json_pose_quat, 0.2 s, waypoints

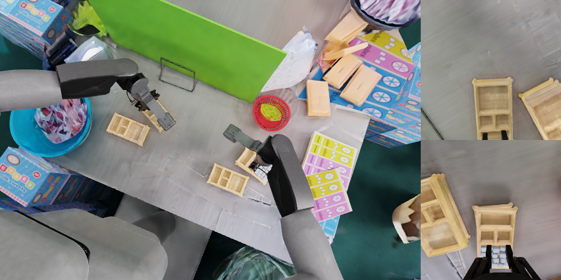R 386 -262 75, 0 0 -100, 95 -30 0, 21. L 429 162 76, 1 0 -100, -89 45 -1, 21. Camera 232 -151 1071, 16 7 -99, 38 -92 0
{"right": {"position": [0.386, -0.262, 0.075], "rotation": [0.000, -0.805, -0.593, 0.000], "gripper": 0.021}, "left": {"position": [0.429, 0.162, 0.076], "rotation": [0.004, -0.523, 0.852, -0.004], "gripper": 0.021}}

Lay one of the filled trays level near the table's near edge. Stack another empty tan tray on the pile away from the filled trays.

{"right": {"position": [0.383, -0.263, 0.035], "rotation": [0.002, -0.805, -0.593, 0.002]}, "left": {"position": [0.426, 0.161, 0.035], "rotation": [0.002, -0.532, 0.847, 0.004]}}
